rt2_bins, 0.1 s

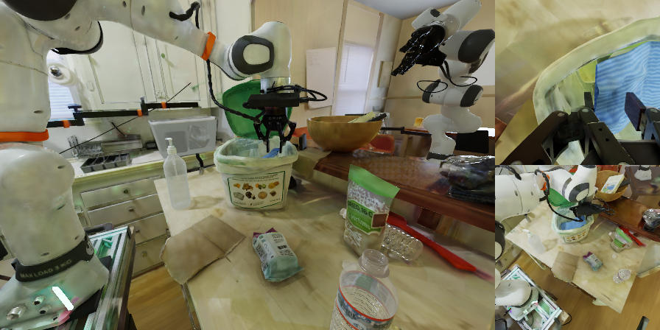R 611 6 219, 2 3 -100, -75 66 0, 36. Camera 283 -509 381, 38 86 -34, 91 -41 -4

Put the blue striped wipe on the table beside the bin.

0 128 128 129 128 127 128 254
